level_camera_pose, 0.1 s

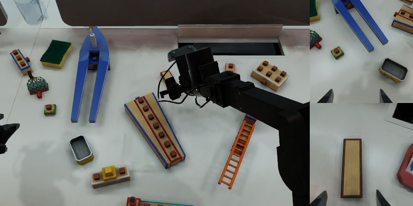R 74 656 530, -27 72 64, 92 -1 40, 52. L -321 531 319, 39 64 66, 86 -1 -50, 47. Camera 719, 0 82 57, 100 0 0
R518664382473572564592499540052 L420633330539564566586499450047

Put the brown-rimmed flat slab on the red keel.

R517664384471571565591500541052
